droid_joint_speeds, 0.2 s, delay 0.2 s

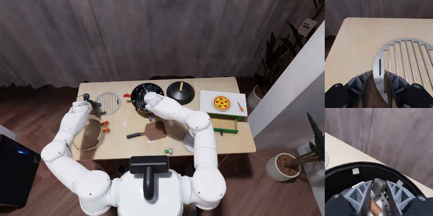R joints -12 -82 -16 -56 93 16 -26, 674 57 131, 77 28 -57, 47 -86 21, 24. L joints 31 -37 -14 -58 -88 31 10, 616 417 57, 63 4 -77, 7 -100 0, 20. Camera -100 -43 1224, 50 -1 -87, -3 -100 -1

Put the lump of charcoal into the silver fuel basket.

[-0.04, -0.02, -0.01, 0.04, -0.02, -0.04, 0.01, 0.76, 0.00, 0.00, 0.00, 0.00, 0.00, 0.00, 0.00, 0.77]
